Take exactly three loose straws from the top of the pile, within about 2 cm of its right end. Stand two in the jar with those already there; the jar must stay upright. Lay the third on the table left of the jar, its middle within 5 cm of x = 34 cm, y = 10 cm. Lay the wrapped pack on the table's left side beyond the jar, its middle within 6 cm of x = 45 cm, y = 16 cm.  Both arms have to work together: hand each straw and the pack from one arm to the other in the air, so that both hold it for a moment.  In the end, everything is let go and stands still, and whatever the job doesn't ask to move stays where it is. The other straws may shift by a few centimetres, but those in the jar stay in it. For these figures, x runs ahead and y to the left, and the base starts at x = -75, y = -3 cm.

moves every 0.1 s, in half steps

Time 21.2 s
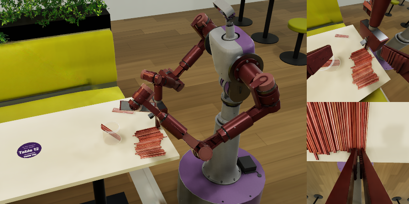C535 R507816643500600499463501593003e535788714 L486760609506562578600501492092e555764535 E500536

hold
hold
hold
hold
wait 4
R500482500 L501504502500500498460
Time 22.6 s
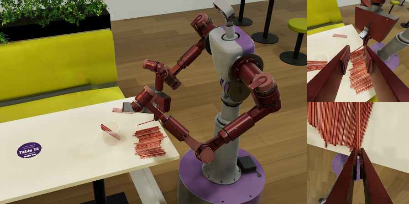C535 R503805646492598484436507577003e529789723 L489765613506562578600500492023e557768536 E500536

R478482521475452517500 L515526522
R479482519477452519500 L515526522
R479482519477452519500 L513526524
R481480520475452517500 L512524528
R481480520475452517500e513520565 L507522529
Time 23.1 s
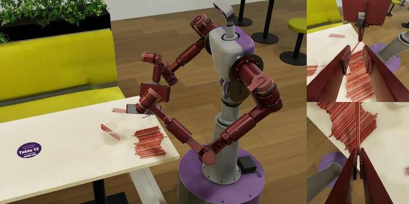C535 R498799650490590457407507536003e527794743 L492771619506562579600500492022e561774539 E500536

R480482522477452517500e516520562 L505522530
R485486517483464512500 L502518523
R486488513485474509500 L502514517
R494494507492484506500 L501508511
R497498503497492503500 L500504506
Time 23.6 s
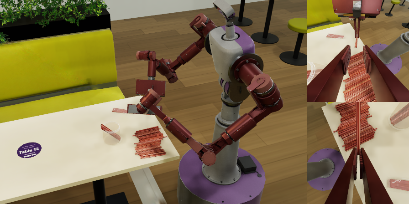C535 R495796653495582443400500509003e528796753 L493775624506562579600500492022e561776541 E500536

hold
hold
hold
hold
L501508511500502500495
L503514519500502498495
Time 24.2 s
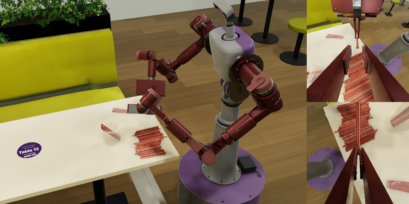C535 R495795653495582443400500508003e528796754 L493775625506562579600500492020e561776542 E500536

L504518526500500498495
L504522532500500500495
L505516522500500500495
L503510513500500500495
L501504504500500500495
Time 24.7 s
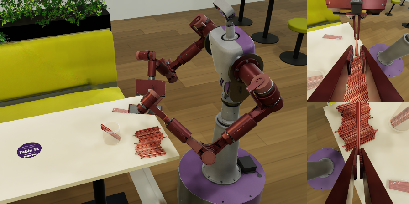C535 R495795653495582443400500508003e528796754 L494780631507562579600500492011e562779545 E500536

L500500500500500500495
L500500500500500500495
L500500500500500500495
hold
hold
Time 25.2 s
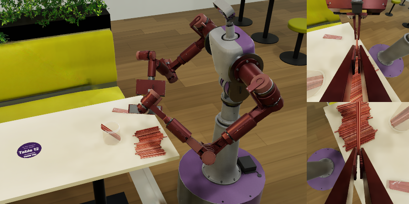C535 R495795653495582443400500508003e528796754 L494780631506562579600500492003e562779545 E500536

hold
L500502500500500500508
hold
hold
hold
R500500500500500500514
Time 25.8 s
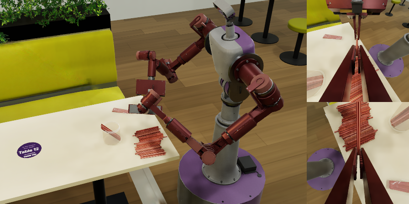C535 R495795653495582443400500508003e528796754 L494780631506562579600500492004e562779545 E500536

R500500500500500500507
hold
hold
hold
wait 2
L500494494
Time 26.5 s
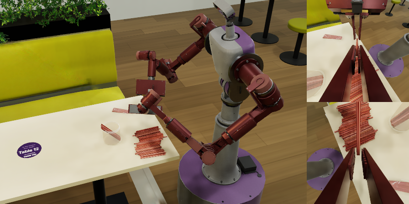C535 R495795653495582443400500507011e528796754 L494780631506562579600500492004e562779545 E500536

L499490485
R502504499503508497500 L495480470498498500500
R505506497505514495500 L488470456496496499500
R513510491513528491500 L475474459490490498500
R518516486520540484500 L465480469484484496500
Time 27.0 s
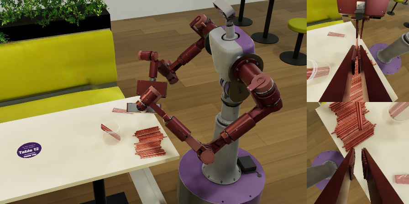C535 R496797652491586450403505525011e529796748 L490773623504565576600498497004e559774542 E500536

R521516482520542484500e513496423 L461484474482482498500
R521516482522544485500e518494418 L459486475482482498500
R521516482520542484500 L460486478483482496500
R520516484520542484500 L460486478483482496500
R521516482522544485500 L461486476482482498500
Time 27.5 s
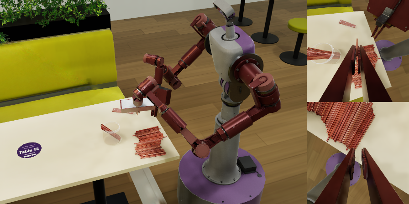C535 R501802648489596473424510565011e532793729 L480770616494577563599496515004e552764540 E500536

R521516482522542485500 L461486476482482498500
R522516485521542482500 L460486478482482498500
R520516484520544484500 L460486478482480498500
R520516484520540486500 L461486476483480496500
R518518486518536486500 L463486476481482495500
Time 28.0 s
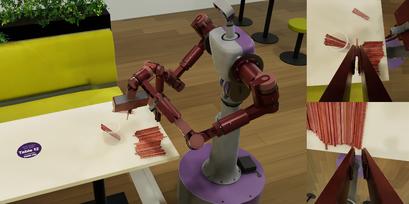C535 R506806645496600494454504589011e535788714 L470767610487586549595496532004e546755541 E500536

R510526492511520490500 L462484478480482497500
R505536497505506497500 L460484478482482498500
R500530500 L469488482486486497500
R501524502e494508517 L477490486490490498500
R501514502e488504516 L485494492494494499500
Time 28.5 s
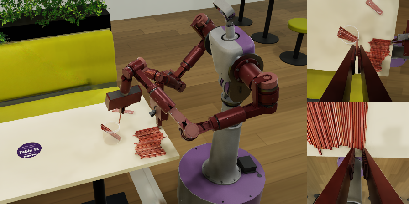C535 R508813644500600499463501593011e537788712 L461764604484593533589499546004e540744545 E500536

R500508502 L493498496
hold
hold
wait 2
L495512505
L489524510
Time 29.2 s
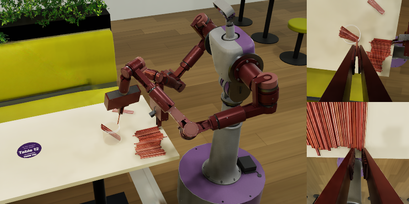C535 R508814644500600499463501593011e536789713 L459765604483593532588500547004e540744547 E500536

R498504500 L483550520
R499504498500502500500 L476576531
R500504500 L479584534
R500506500 L483586535
R500504500e487500509 L487568526
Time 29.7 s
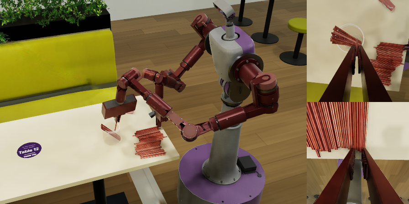C535 R508815644500600499464501593011e536789713 L454784612484593532588500547004e541751552 E500536

R500502500e485498509 L491552520
L495532511
L499518506
L500506502
hold
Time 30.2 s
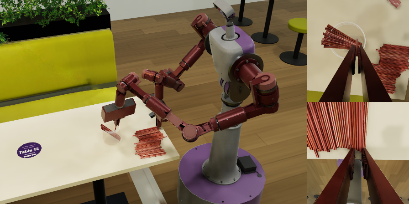C535 R508815644500600499464501593011e535788715 L453789614484593532588499547004e541754555 E500536

hold
hold
R500504502 L500502500498500500517
R500506502 L500502500498500500517
R500506500 L500500500500500500506
R502506500
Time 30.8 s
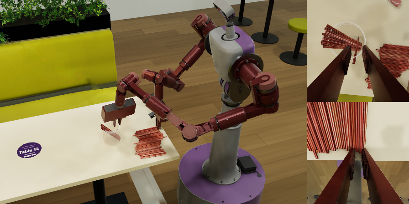C535 R507816644499600499464501593011e535789715 L453790615484593532588500547020e541754555 E500536

R500506502
R500506500
R500504500
R500504500
R500504500
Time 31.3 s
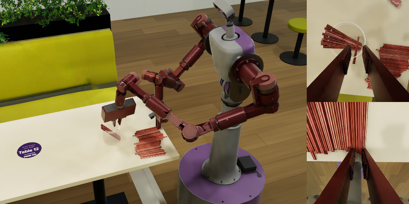C535 R507817644499600499464501593011e535789715 L453790615484593532588500547021e541754555 E500536

R500504500e489500510
R502504500e489500510
R500500500
hold
R500500500
R502498500
hold
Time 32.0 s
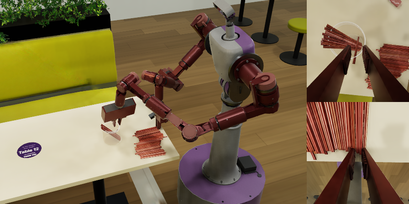C535 R507817644499600499464501593011e534789716 L453790615484593532588500547021e541754555 E500536

R500498500500500500495 L503486495
R500498500500500500495 L505470489
R500500500500500500495 L523448481510508502500
L543430478517518504500
L554442482525526506500
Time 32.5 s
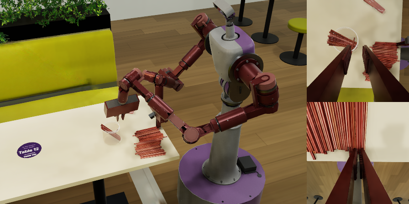C535 R507817644499600499464501593003e534789716 L458779612485591539592498540021e542753550 E500536

L560458490532532506500
L564464489533534506500
R500500500500500500508 L564462493533532506500
L564462493533532506500
L564462491533534506500
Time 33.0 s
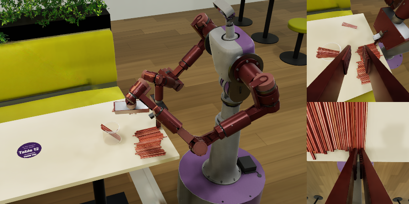C535 R507817644499600499464501593003e534789716 L477766610499571570600498504021e550762541 E500536

L549472492526526504500
L536478496518518502500
L521488499510510502500
Re490498506 L511494499506506501500
Re490498506 L506498499
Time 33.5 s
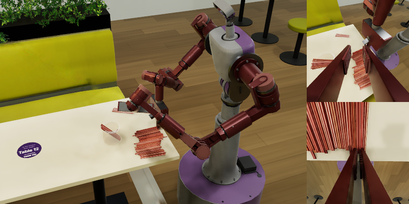C535 R508817644500600499464501593003e533788717 L484762609506562578600501491021e553765540 E500536

hold
hold
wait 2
R500480500 L503504503
R502460500 L505506505
R492456506490480508500 L514512512
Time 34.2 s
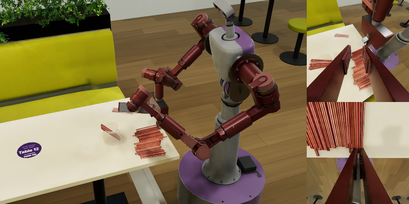C535 R508812645498600498460501592003e531787717 L485763610507562578600500491021e554767540 E500536

R483456512480458514500 L520518519
R480466516477452517500 L521522522
R479476518477452517500 L522520520
R479478519475452517500 L520520519
R477480519475452517500 L519520521
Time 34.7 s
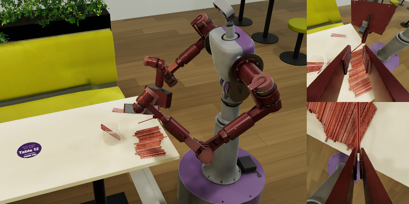C535 R502803648489596473423509563003e526791733 L490768614506562578600500491021e558773541 E500536

R476482521477452519500e508524568 L517522525
R478480521477452519500e515524565 L512522526
R481478518477452517500 L508522527
R481480520478452515500 L505522528
R484484517481462512500 L504516524
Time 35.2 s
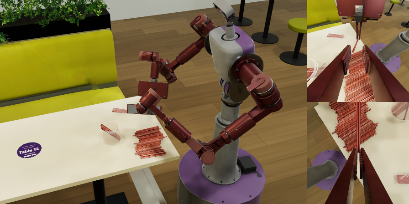C535 R496797652492585448402503519003e526795751 L493773621507562578600500491021e560777544 E500536

R491490512485472509500e513510532 L502512517
R494494509492484506500e514508512 L500508510
R497496503498494501500 L501504506
hold
hold
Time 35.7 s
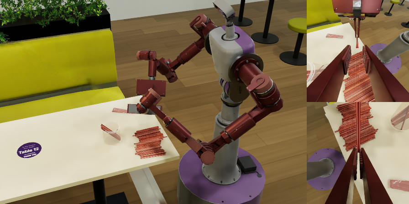C535 R496795653495582443400500508003e528796755 L493774623507562578600500491021e561778546 E500536

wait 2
L502508509500500500495
L502514517500500500495
L504520526500500500495
L505524530500500500495
L503518521500500500495
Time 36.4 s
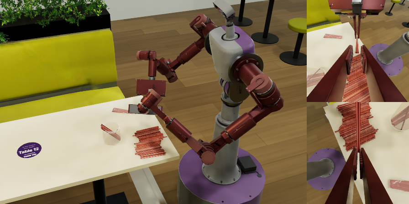C535 R496795653495582443400500508003e528796755 L494779629506562578600500492013e562780548 E500536

L501510511500500500495
L501504504500500500495
L500500502500500500495
L500500500500500500495
hold
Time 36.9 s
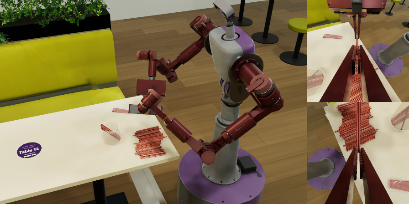C535 R496795653495582443400500508003e528796755 L494779630506562578600500492003e562781549 E500536

hold
hold
L500500500500500500508
hold
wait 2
R500502500498500500514
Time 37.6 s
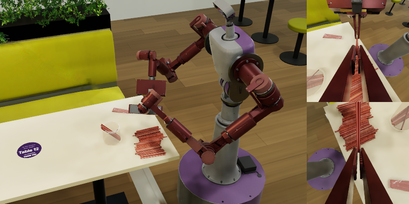C535 R495795653495582443400500508008e528796755 L494779630506562578600500492004e562781549 E500536

R500502500500500500507
hold
hold
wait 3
L499496494
L499492485
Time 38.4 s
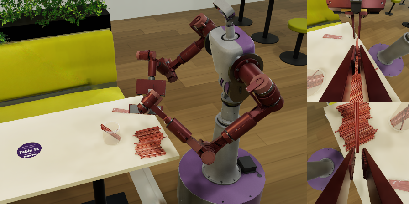C535 R495795653495582443400500508010e528796754 L494779630506562578600500491004e562780548 E500536

R504504499502506499500 L493480469498498500500
R509506498505514495500 L488468456496496499500
R521512497513530489500 L473472460490490498500
R532518496520542484500 L460482472484484496500
R535518492522544485500e521502425 L457484475483482496500
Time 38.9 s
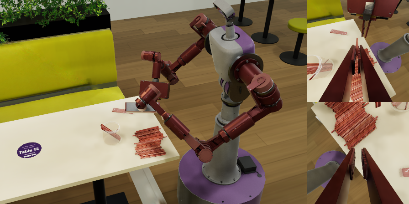C535 R499798653490589455407507535010e530796746 L488772621501568573600498500004e557774545 E500536

R532518494522544485500e524500421 L456484477482482498500
R537518493521544482500 L456486479482482498500
R535518492523546483500 L456486479482482498500
R535518492523546483500 L456484479482482498500
R535518492522544485500 L456486479483480496500
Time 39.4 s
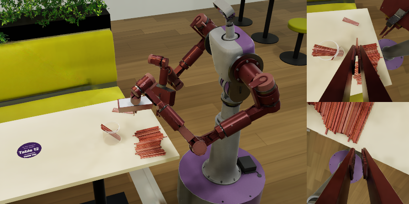C535 R508803652490597477429509570010e535795729 L477769615492579561598497517004e551764544 E500536

R536518495522544485500 L456486479483480496500
R536518495521544482500 L456484479482482498500
R531532491518538484500 L458484479482482498500
R525546492515532487500e515498483 L458484479483482496500
R508546492508516494500e501502502 L456484479483482496500
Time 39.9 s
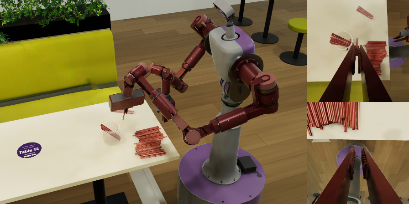C535 R516812650500600499463501593010e540793717 L464766608485589543593497537004e543752547 E500536

R492542492 L456484479482482498500
R486524490 L466488486486486499500
R486508488 L476490490490490498500
R490502491 L485494492494494499500
R495500497e481492503 L493496496496496499500
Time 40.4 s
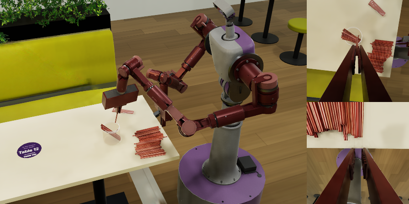C535 R514817648500600499464501593010e540793717 L457763605483593532588500547004e538743550 E500536

Re484494506
hold
hold
hold
R498502500 L497514505
L494526509
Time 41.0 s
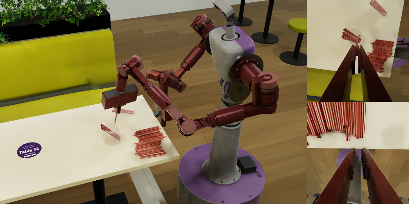C535 R514816647500600499463501593010e538792718 L456764605483594531588500547004e538744551 E500536

R496500499 L491554520
R493502496 L486578530
R491502496 L486588534
R493502496e484494504 L484584533
R495502497e484494504 L487566526
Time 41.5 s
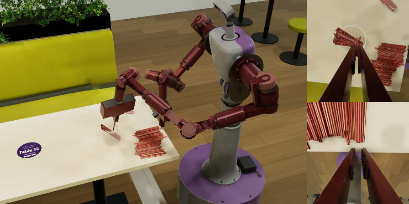C535 R512817647500600499463501593010e536791718 L452782612483594531588500548004e540751556 E500536

R494502499 L491550518
L495532511
L498516508
L499506504
hold
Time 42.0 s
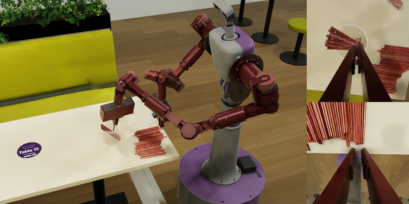C535 R512817646500600499463501593010e535791718 L451789615483594531588500548004e541754558 E500536

hold
hold
R496500501500502500500 L500502500500502500517
R492500500 L500502500500502500517
R486500497 L500500500500500500505
R479500495
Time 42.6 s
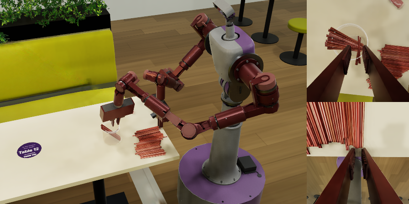C535 R509817646500600499464501593010e534790718 L451789614483594531588500547020e541754558 E500536

R481500495
R487502495
R493502496
R496500499
Le500496490
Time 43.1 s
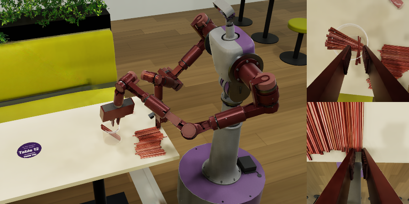C535 R507817645500600499464501593010e533789718 L451790615484594531589500547020e541754558 E500536

Le500496490
hold
hold
hold
hold
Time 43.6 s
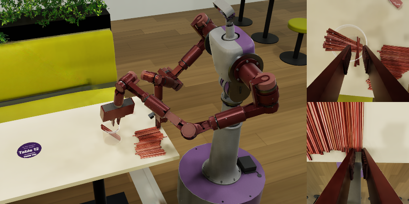C535 R507817645500600499464501593010e533789718 L451790615484594531589500546020e540753558 E500536

R500500500500500500495 L503486495
R500500500500500500495 L507472489
R500500500500500500496 L527452484504512501500
L547438483508524502500
L558450490510536502500
